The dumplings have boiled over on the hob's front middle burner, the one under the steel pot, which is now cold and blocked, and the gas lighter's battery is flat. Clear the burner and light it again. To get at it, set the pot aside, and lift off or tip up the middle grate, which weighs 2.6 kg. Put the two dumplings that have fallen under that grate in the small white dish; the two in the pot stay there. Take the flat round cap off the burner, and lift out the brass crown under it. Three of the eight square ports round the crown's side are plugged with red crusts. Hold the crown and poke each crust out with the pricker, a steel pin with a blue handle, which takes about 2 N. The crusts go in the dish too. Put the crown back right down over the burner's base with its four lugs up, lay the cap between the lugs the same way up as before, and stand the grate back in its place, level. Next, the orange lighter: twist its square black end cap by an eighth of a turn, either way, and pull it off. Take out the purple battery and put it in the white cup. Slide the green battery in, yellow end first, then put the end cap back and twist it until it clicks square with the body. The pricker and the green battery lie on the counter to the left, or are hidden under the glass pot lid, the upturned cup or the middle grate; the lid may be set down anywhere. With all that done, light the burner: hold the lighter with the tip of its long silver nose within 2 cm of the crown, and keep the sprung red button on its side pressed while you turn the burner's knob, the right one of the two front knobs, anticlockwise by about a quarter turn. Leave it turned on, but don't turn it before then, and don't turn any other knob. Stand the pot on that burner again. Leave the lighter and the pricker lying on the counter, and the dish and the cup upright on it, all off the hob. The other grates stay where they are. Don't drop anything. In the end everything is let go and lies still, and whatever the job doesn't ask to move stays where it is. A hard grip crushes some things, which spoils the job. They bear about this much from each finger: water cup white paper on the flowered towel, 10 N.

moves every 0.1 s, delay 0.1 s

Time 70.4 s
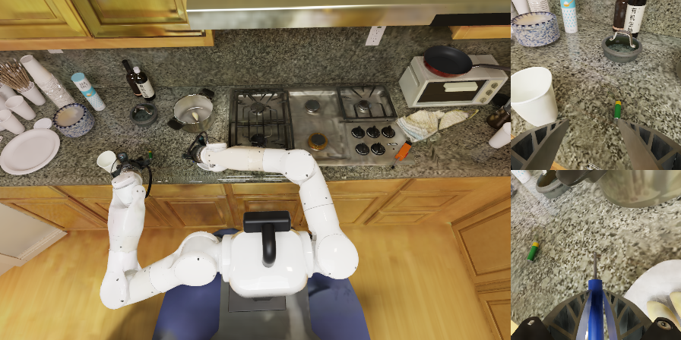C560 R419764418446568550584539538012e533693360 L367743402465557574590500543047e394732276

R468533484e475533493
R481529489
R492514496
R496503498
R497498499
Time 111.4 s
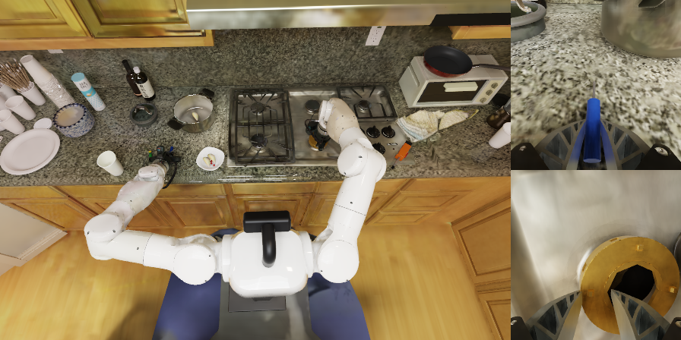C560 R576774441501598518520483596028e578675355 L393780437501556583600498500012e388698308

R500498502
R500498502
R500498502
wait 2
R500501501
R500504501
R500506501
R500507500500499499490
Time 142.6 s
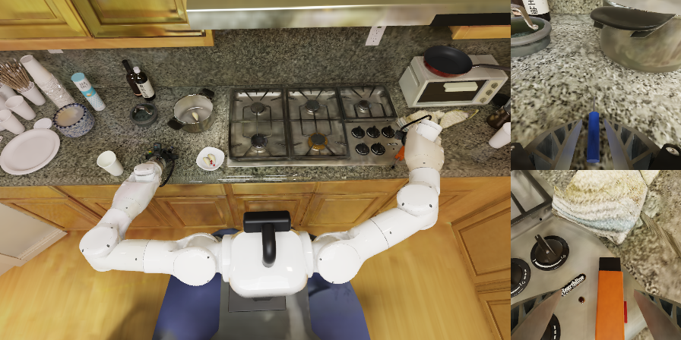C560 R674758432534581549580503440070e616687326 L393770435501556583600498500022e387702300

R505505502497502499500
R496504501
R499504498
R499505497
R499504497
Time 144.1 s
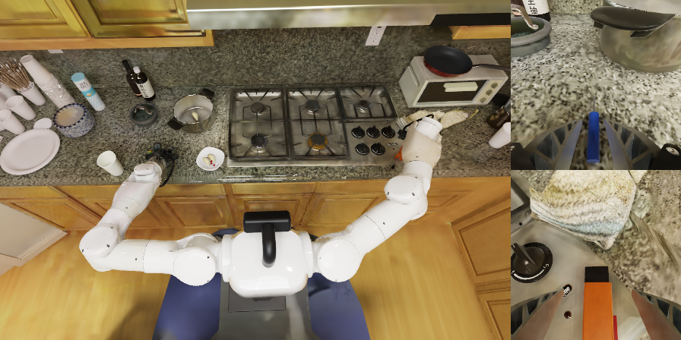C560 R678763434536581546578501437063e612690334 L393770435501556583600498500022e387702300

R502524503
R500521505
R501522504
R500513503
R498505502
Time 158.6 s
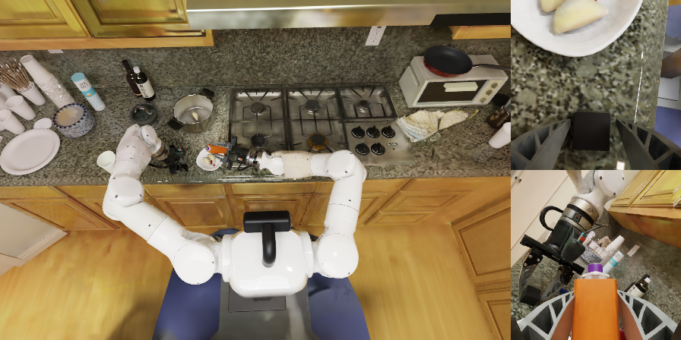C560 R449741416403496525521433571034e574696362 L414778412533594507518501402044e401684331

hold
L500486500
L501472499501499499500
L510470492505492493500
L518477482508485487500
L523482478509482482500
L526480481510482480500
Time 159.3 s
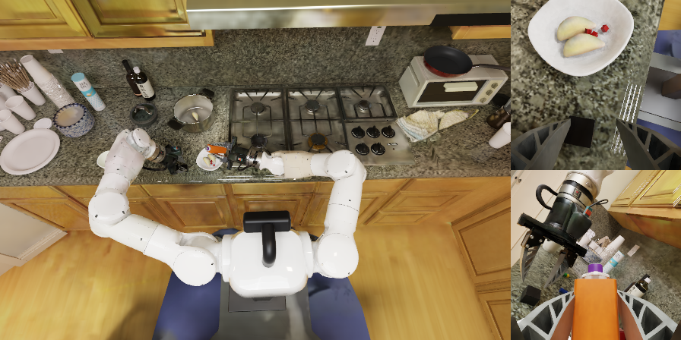C560 R449741416403496525521433571034e574696362 L419767406544587522537505407044e393690314

L526479486511482478476
L528477490511483476476
L527473495510484475485
L524469498510484475500
L519470500509485475500
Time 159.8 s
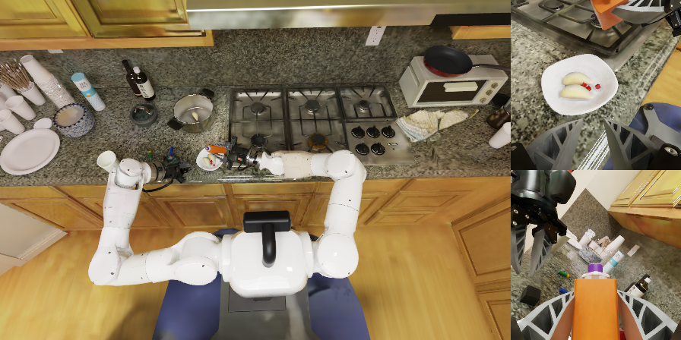C560 R449741416403496525521433571034e574696362 L431756402561560552565499424021e391725287

L519472500508486473500
L518472504508487473500
L518472505507489473500
L516470509507491472500
L515470512507492471500
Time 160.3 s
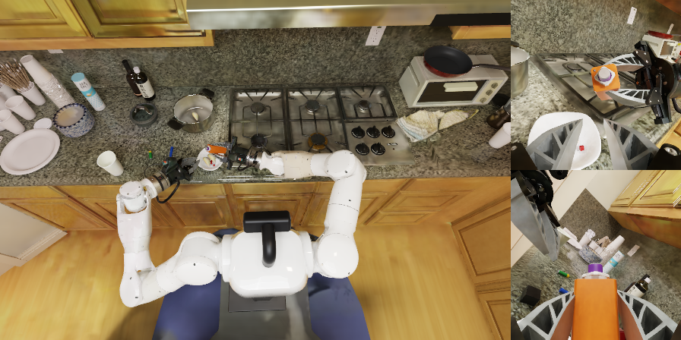C560 R449741416403496525521433571034e574696362 L438743404567524570574477437021e404748278

L513475515506494475500e535535509
L511480516505496479500e530528513
L505488510503498488500
L501497504501499496500
hold
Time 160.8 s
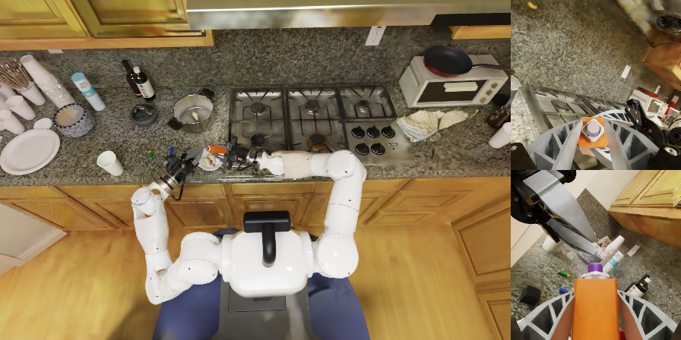C560 R449741416403496525521433571034e574696362 L443734410564495577568458440021e417761281

hold
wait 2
L502501501
L504503502500500501500
L505503502
L505503503
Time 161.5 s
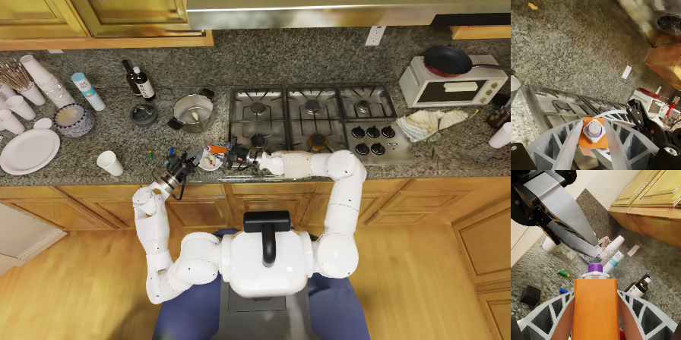C560 R449741416403496525521433571034e574696362 L444734410564495577569458441021e417761281

L506503503501500501500
L505503502
L504503502
L504503502
L504504502
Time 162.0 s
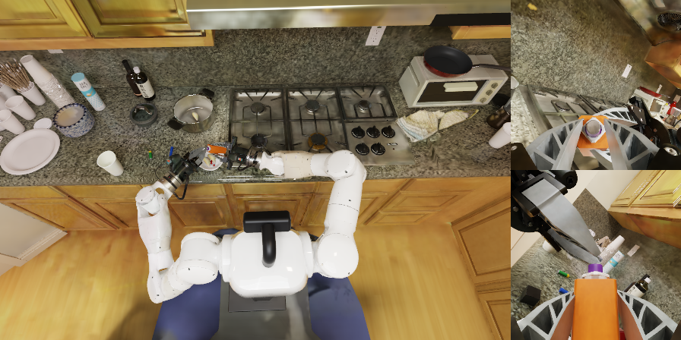C560 R449741416403496525521433571034e574696362 L446736412564495577569459440021e418762281

L504504502
L504504503
L504504503
L504505502
L504506502
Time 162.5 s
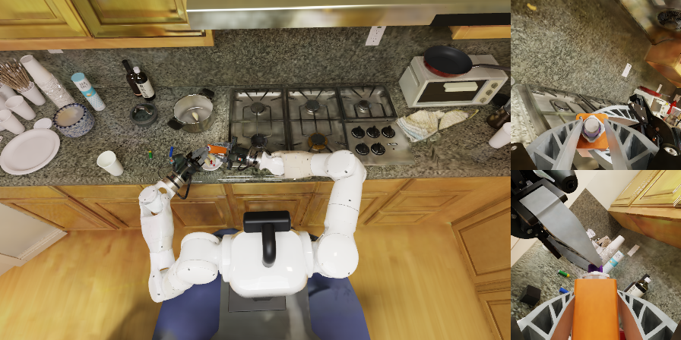C560 R449741416403496525521433571034e574696362 L448737413564495577569459440021e418763282

L503505502
R499498499 L500500500500500500500
R499498498 L500500500
R498498498
R499499498
R499499498 L501501500500500500480
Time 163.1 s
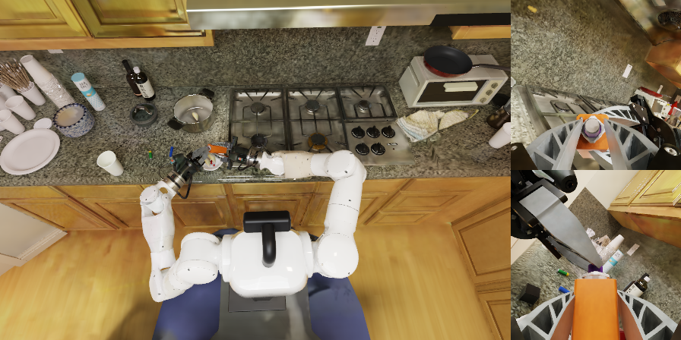C560 R450741416403496525522433571034e574696362 L448737413563494577569460440021e419763282

R499499498 L501501500500500500480
L501501500500500500488
L501501500500500500488
L501501499499501500488
L501502499
L501502500
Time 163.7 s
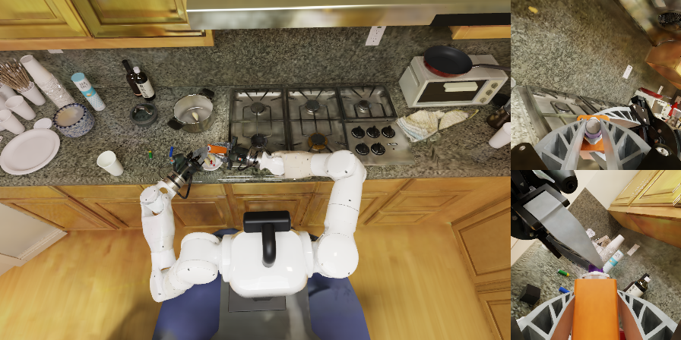C560 R450741416403496525521433571034e574696362 L448737413563494577569459440013e419763282

hold
L501502500
L501502500
L501502500
L501502500
L501502499
L497498497
L493495495
L487490493
R502502503 L482486492
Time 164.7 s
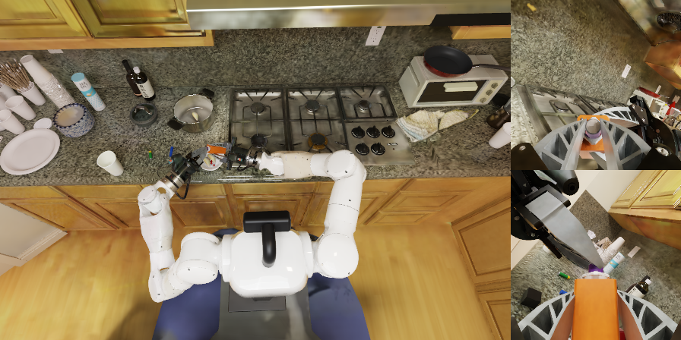C560 R449740414403495524521433571034e574696362 L446735412564495576568458440013e418762282

R503502504 L479483491
R503502504 L479483491500498501490
R502501504 L474485495495493503490
R501500503 L469487498490487504490
L463487500486482506490
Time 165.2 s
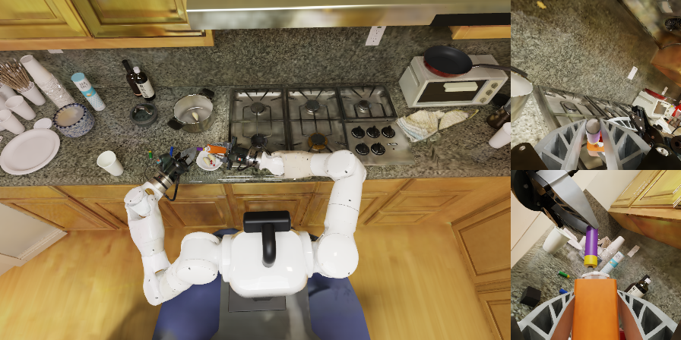C560 R449741415403496525521433571034e574695362 L436730409559501581573456448013e414759280

L459488501483479506490e481484499
L456486502482478507490e460463492
L454495502478477509490e451449495
L447498502475475509490e448437501
L442499501473474510490e447422506
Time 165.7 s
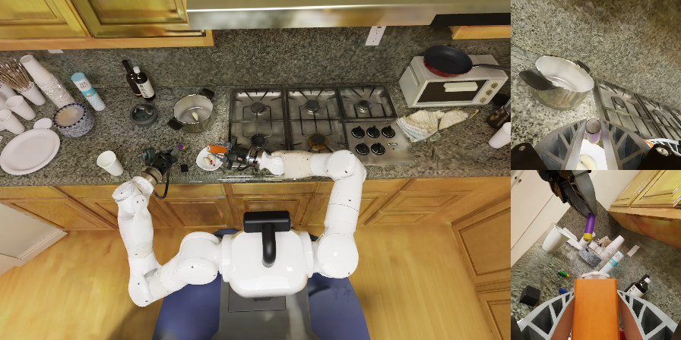C560 R449741416403496525521433571034e574695362 L416727410528530591587453489013e405748280

L436501501472472510490e451414515
L432502501472472510490e461414525
L432503502474475509490e475423532
L434503504478478507490
L433506505481480506490
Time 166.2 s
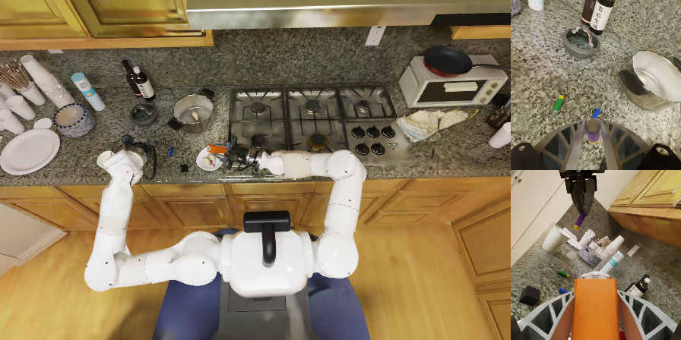C560 R449741416403496525521433571034e574695362 L385728410484568572585472545013e388714289

L433508504483481506490
L433511504485484505490
L434513504487486504490
L434516503490488503490
L435518503492491502490
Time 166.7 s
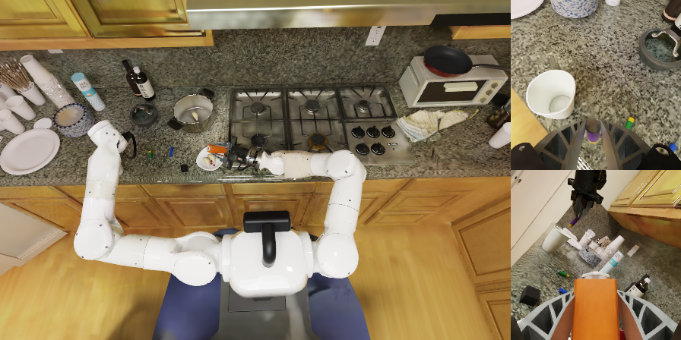C560 R449741416403496525521433571034e574695362 L349734412460582542568495573013e389692306

L444518501495494501490
L454516501497496501490
L476509500498498501490
L491502500
L500499502
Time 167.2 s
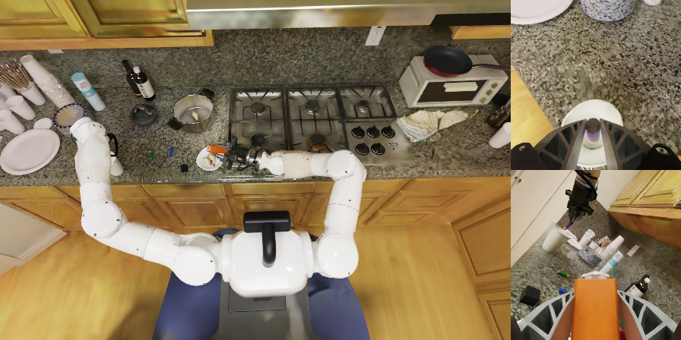C560 R449741416403496525521433571034e574695362 L331741412457583535564500577013e392688315

hold
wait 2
L496508504
L491517507
L491525504
L494528502
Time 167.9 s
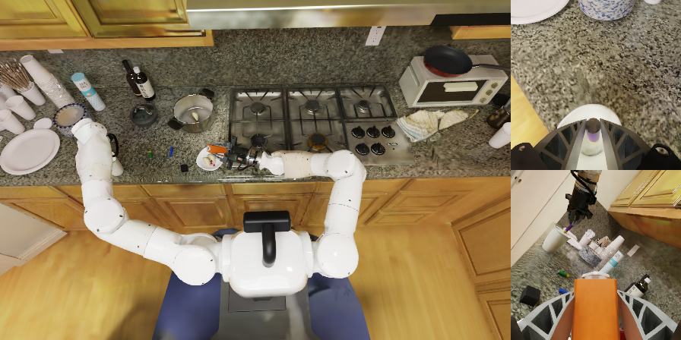C560 R449741416403496525521433571034e574695362 L329745414457583535564500577013e392688317

L497529501
L496529500
L495526500
L495522500
L496516502
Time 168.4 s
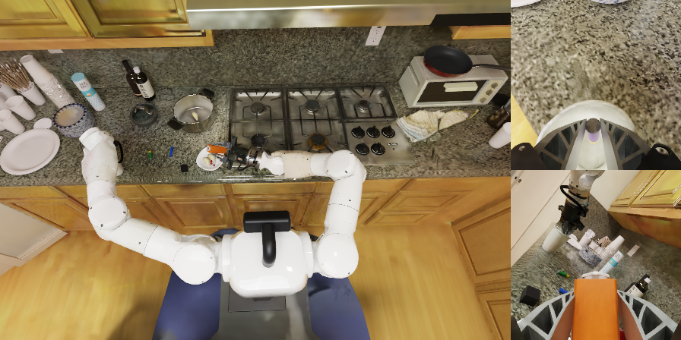C560 R449741416403496525521433571034e574695362 L327759416457583535564500577013e392691319

L497513502
L498507501
L499503500
hold
hold
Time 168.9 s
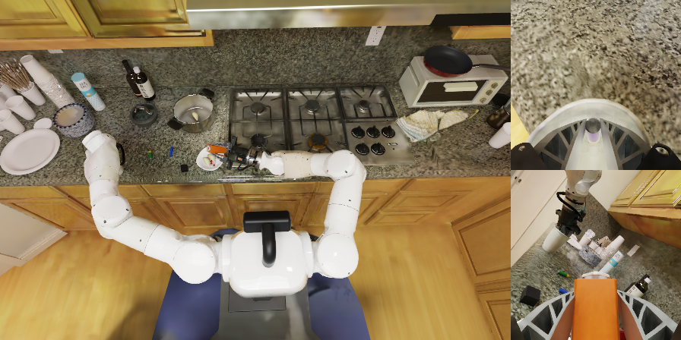C560 R449741416403496525521433571034e574695362 L326763416457583535564501577013e393693321

hold
L499499500501500500514
L500499500501500500505
hold
hold
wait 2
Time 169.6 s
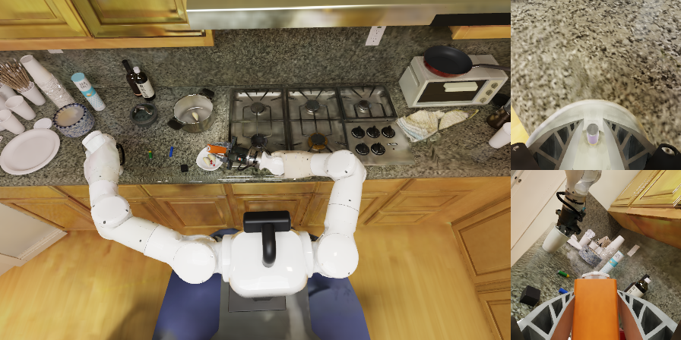C560 R449741416403496525521433571034e574695362 L326762416457583535564500577018e392693320

hold
L507489494
L514478488
L524474491501501499528
L531476494501501499528
L546482507504507502518
L558487519507513503500
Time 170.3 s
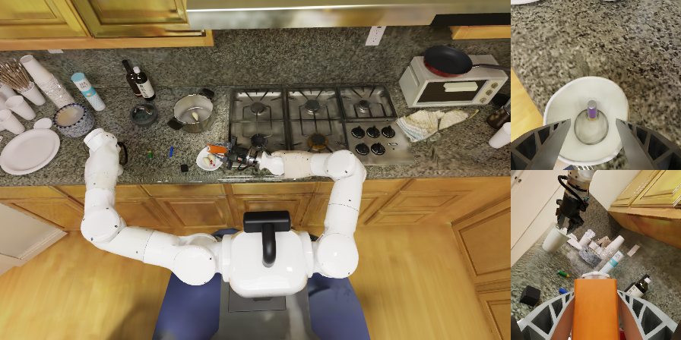C560 R449741416403496525521433571034e574695362 L338752412456582537565500576045e389695309

L564505522510520505500
L560518521513524508500
L556535515513527508500
L551541513513527507500
L539542507510522506500
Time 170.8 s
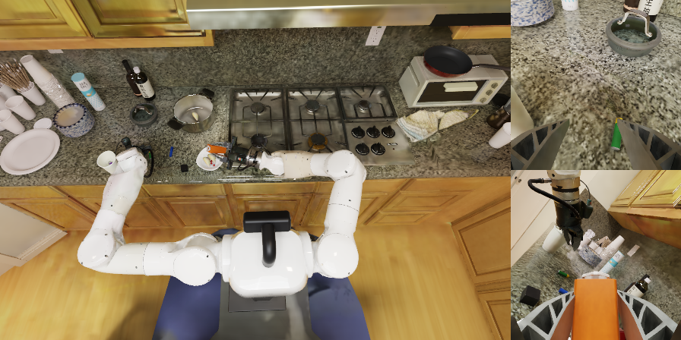C560 R449741416403496525521433571034e574695362 L364758424466565568589498546046e386704296

L530540504508518505500
L515525501503510503500
L504514497499503500500
hold
hold
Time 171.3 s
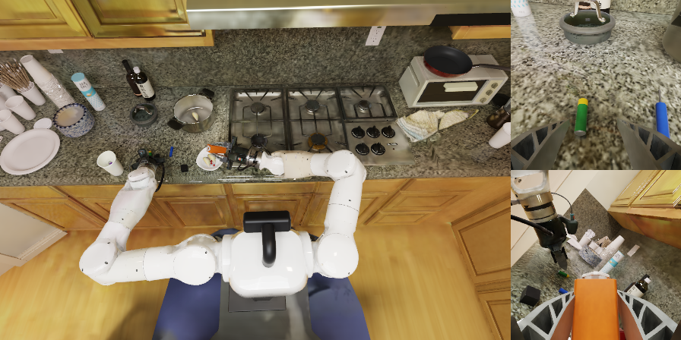C560 R449741416403496525521433571034e574695362 L374770425478557579596499527046e386709291

hold
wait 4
L494507500500500501480
L489513500499500501480
L488519501498500501488
L490517504
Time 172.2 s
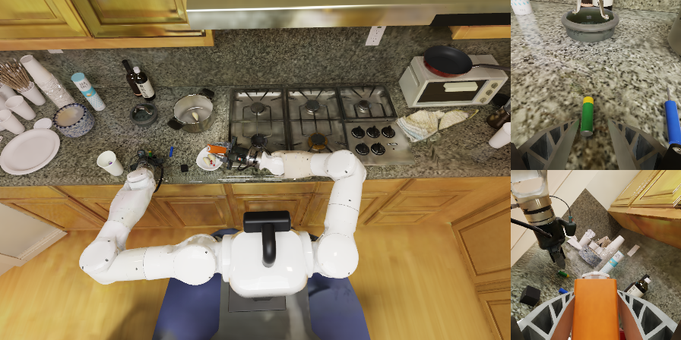C560 R449741416403496525521433571034e574695362 L371773426478557579596500527028e386708292

L494516504
L497514503
L499511502
L500509500
L500505499
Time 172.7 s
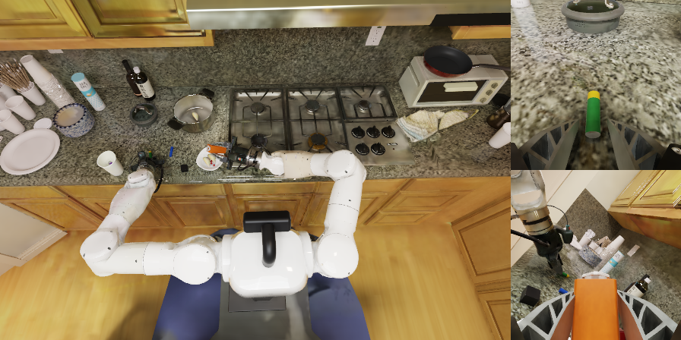C560 R449741416403496525521433571034e574695362 L369779428478557579596500527027e386705297

L500502499
L500501499500500500473
L500501499500500500473
L500501499500500500486
L500501499500500500488
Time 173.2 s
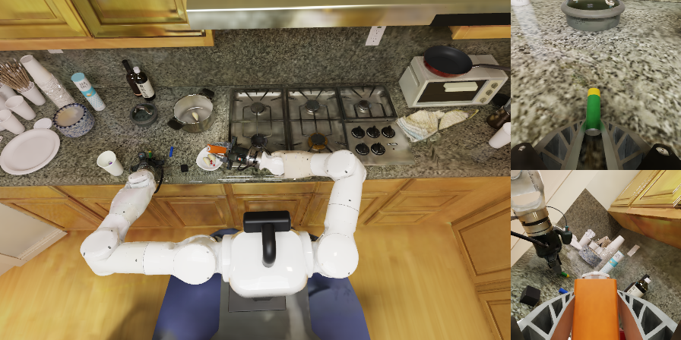C560 R449741416403496525521433571034e574695362 L369780428478557579596500527013e386705297

L500501499500500500488
L500501499500500500488
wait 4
L501489500
L502477500499501500490
L508469500493505499490
L515466500488509499490
L524461499485514501490
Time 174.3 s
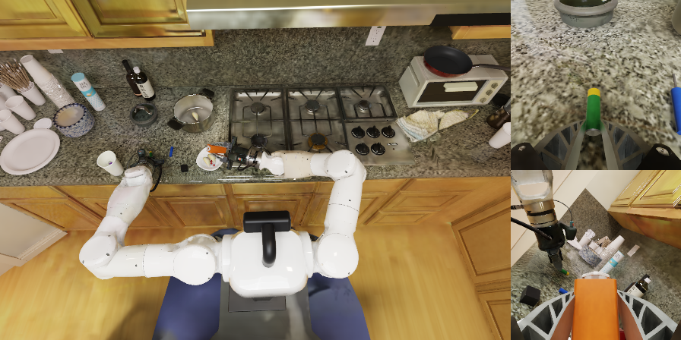C560 R449741416403496525521433571034e574695362 L373773425485568572598502519013e386705296

L531461496483518503490
L538458496485521505490
L541458494487522506490
L545458492488524506490
L546459492489525506490
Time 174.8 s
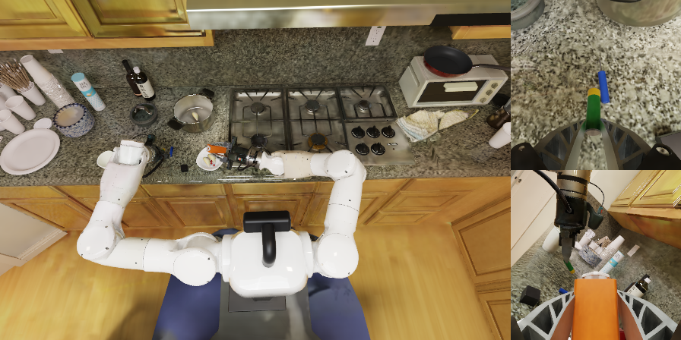C560 R449741416403496525521433571034e574695362 L395757420504586551597508479013e389693304

L543461486489526507490e520436516
L542461486491526507490
L543465486492526506490
L546466487493527505490
L547468487494527504490e532459513
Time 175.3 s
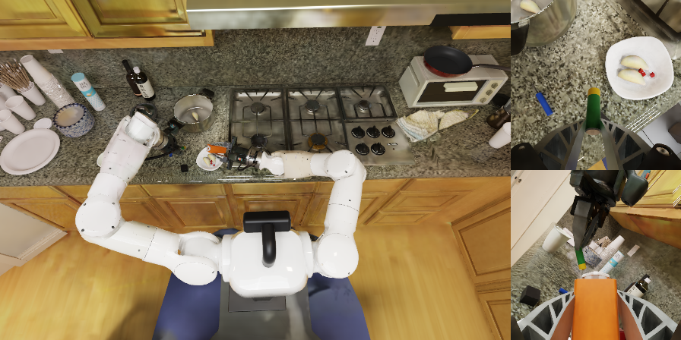C560 R449741416403496525521433571034e574695362 L420740412517594530574508433014e399669312

L548470488496527503490e531466513
L540478490497523502490
L533486492498519502490
L517493497499510501490
L506496501
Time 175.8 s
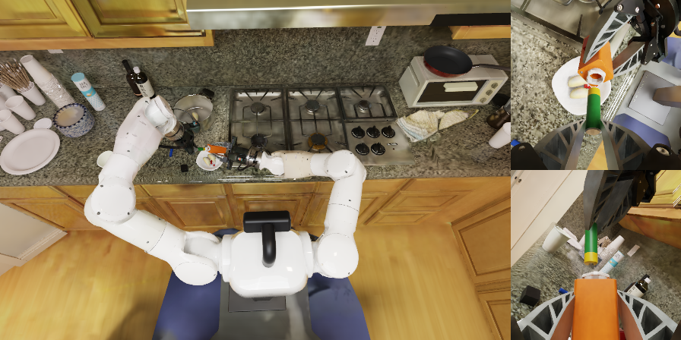C560 R449741416403496525521433571034e574695362 L438731407523596517546504411014e409658317

L500498503
L500498502
L500497502
L500497502
L501497502
L501498501
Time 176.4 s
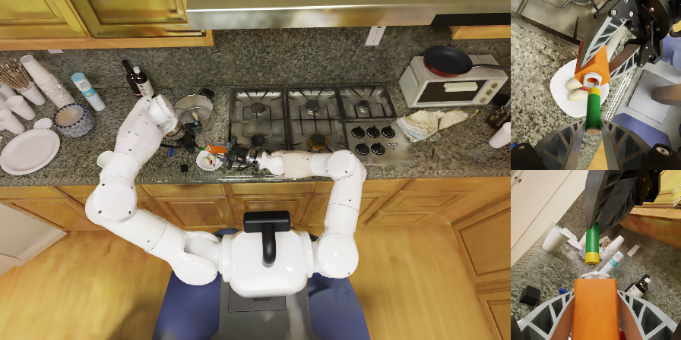C560 R449741416403496525521433571034e574695362 L439731407523596516545504411014e409657317

hold
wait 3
L501501502
L503502503
L504503503
L503503502
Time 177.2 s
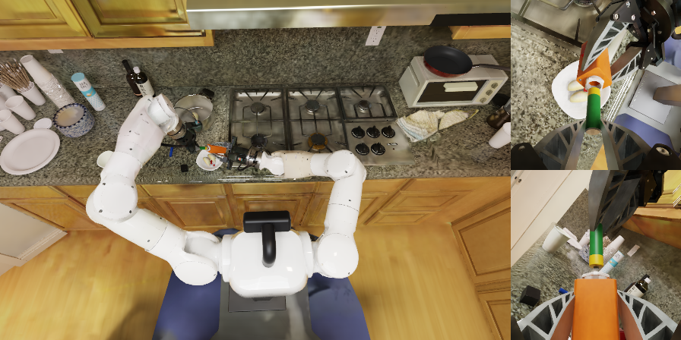C560 R449741416403496525521433571034e574695362 L440731408523596517545505411014e410657318

L503503502
L503503502
L503503502
L503503502
L504504502
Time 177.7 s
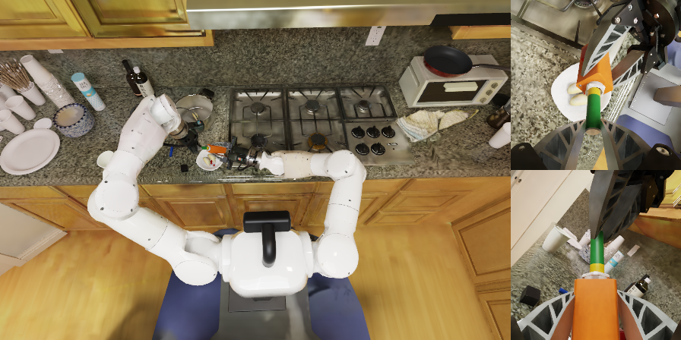C560 R449741416403496525521433571034e574695362 L441732409523596517545505411014e410658319

L506505503
L505504502
L505504502
L505504502
L505504502
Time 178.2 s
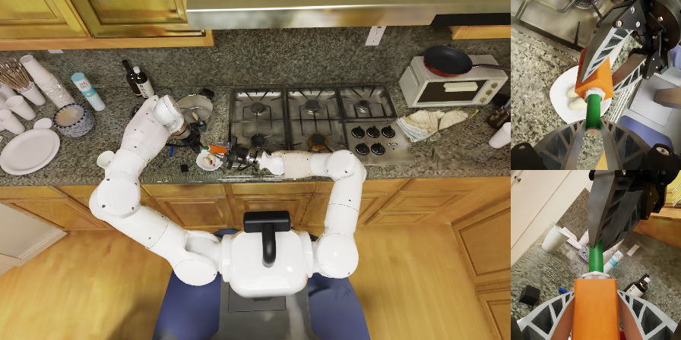C560 R449741416403496525522433571034e574695362 L443734410523596517545505411014e411658321

L505504502
L505505502
L505504502
L505504502
L505504503
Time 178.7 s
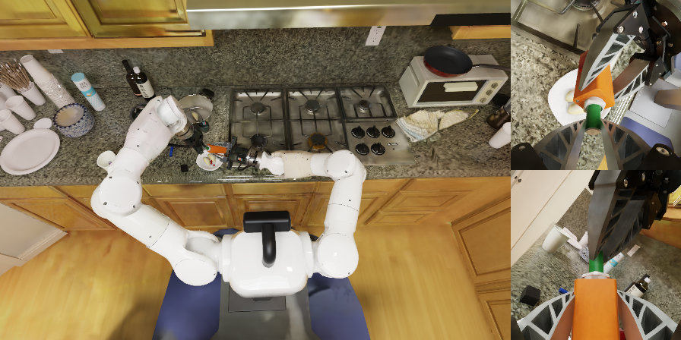C560 R449741416403496525521433571034e574695362 L445736411523596517545505411014e411658322

L504504502
L505504502
L505504503
L505504502
L502502501
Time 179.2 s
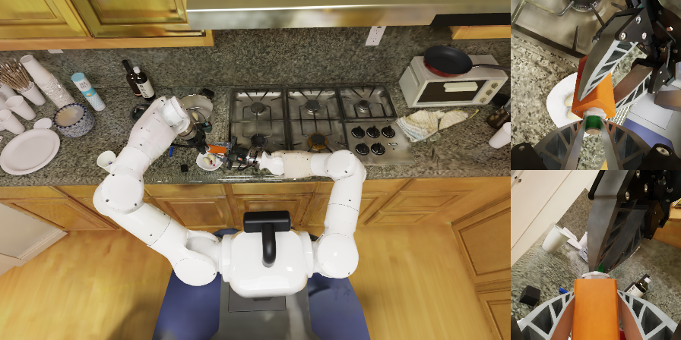C560 R449741416403496525521433571034e574695362 L447738413523596517545505411014e412658324

hold
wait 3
L501500500500500501514
L501500500500500501510
L501500500500500500508
L502501498
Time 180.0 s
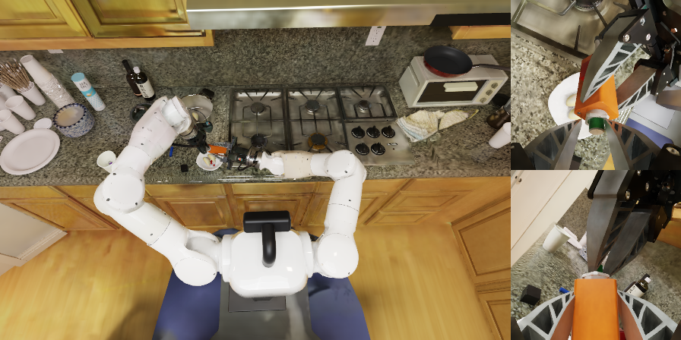C560 R449741416403496525521433571034e574695362 L447738413522596517545506411022e412658323

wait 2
L492493495
L483485490
R501501501 L467487495500501500528
R502502502 L459494501500502500528
R501502502 L454516505500504499517
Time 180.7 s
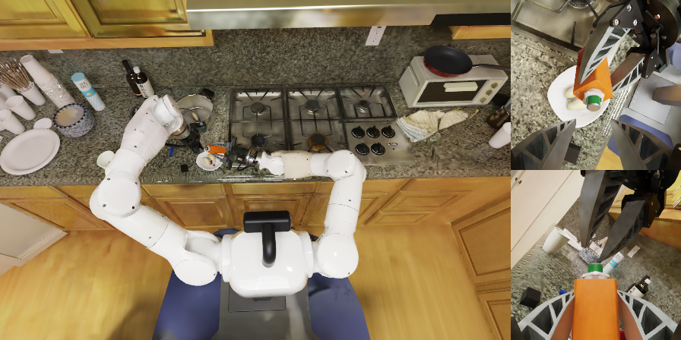C560 R449740415403495525521433571034e574695362 L438734410524596515542504409048e409660322

R501502501 L455534505500507498500
R501501501 L459548502498507498500
L464550502498507498500
L469552502498508498500
L470553502498508499500
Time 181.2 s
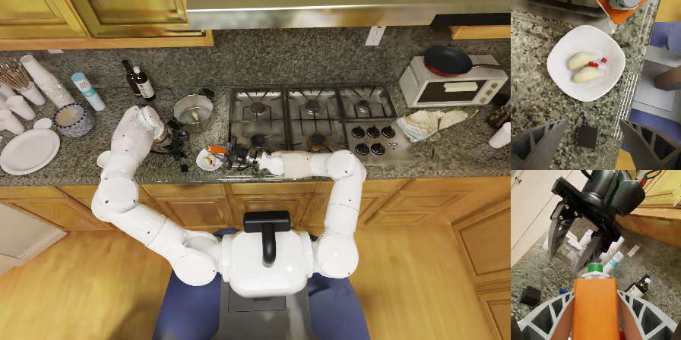C560 R449741415403496525521433571034e574695362 L423753411530595511527502404050e405669326

L477544502499507499500
L481536502499505499500
L488519502
L494507501
L498498502
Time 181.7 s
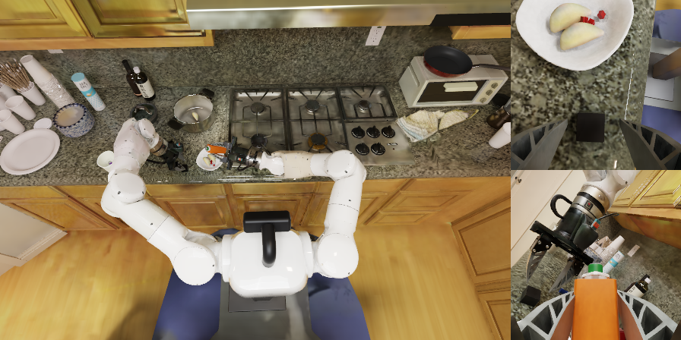C560 R449741415403496525521433571034e574695362 L415770411534594505518499402050e404678333

L497499501
L497499501
L497499501
L497499501
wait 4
L498509500501501500500
L497518500501503500500
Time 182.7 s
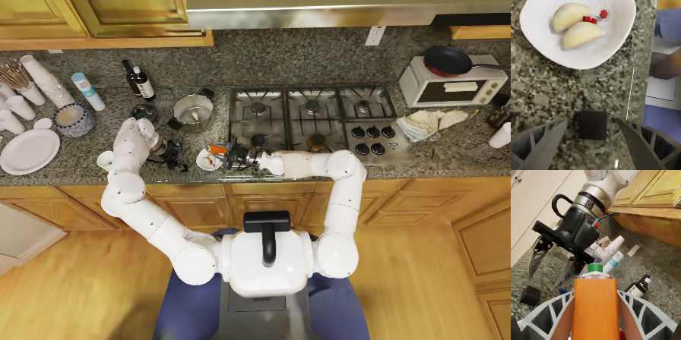C560 R449741415403496525521433571034e574695362 L414770412533594506518500402050e404678333

L498520498
L498517499
L499513501
L500513500
L501507501
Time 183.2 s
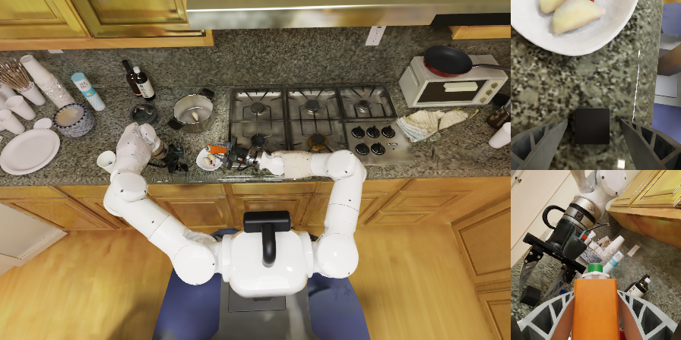C560 R449741415403496525521433571034e574695362 L413778412533594506515500401050e404681334

L501503500
L501500501500500500466
L501500501500500500466
L501500501500500500478
L501501500500500500487
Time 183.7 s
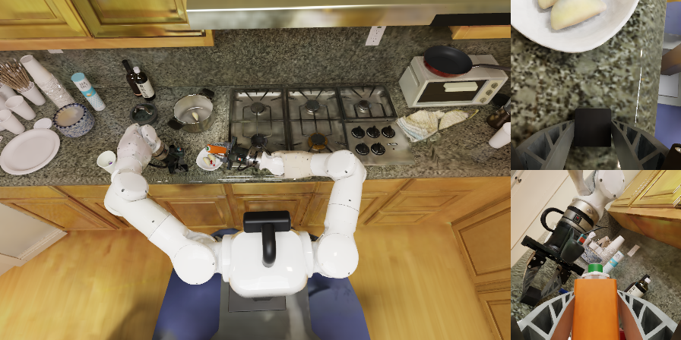C560 R449741415403496525521433571034e574695362 L413779412533594505515500401030e404681334

L501500500500500500487
L501500500500500500487
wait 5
L500488500500500499490
L501476500
L511470501506498490490
L520471500510497482490
L525471496511497477490
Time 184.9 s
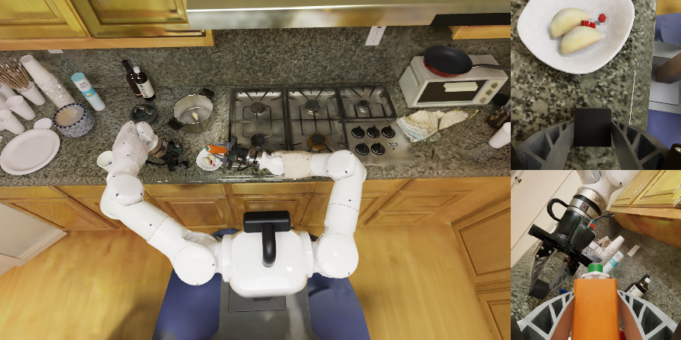C560 R449741415403496525521433571034e574695362 L418769411544589512517505402030e400681328

L528466497512497475490
L529461497512496474490
L528458497512496474490
L529454497513497474490
L528452497512497474490
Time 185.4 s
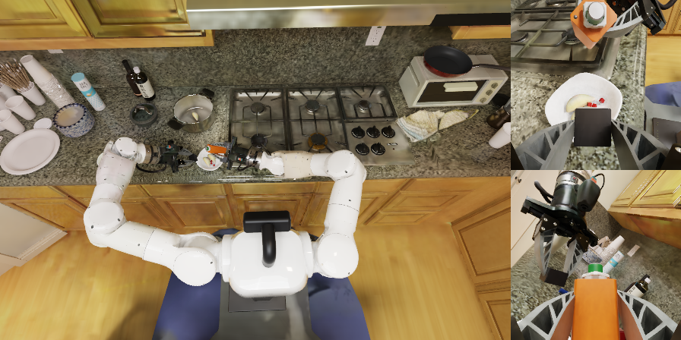C560 R449741415403496525521433571034e574695362 L431752410573561530526515405030e391689313

L524459497510497478490
L519467497509497483490
L510482498505499490490
L503493499502500496490
hold
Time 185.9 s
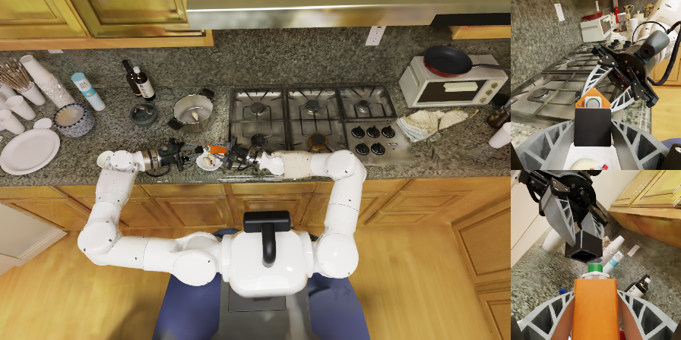C560 R449741415403496525521433571034e574695362 L440737409586533539535519408030e387698303

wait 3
L501498501
L504496502
L505496501
L506496501501501500490
L506496502
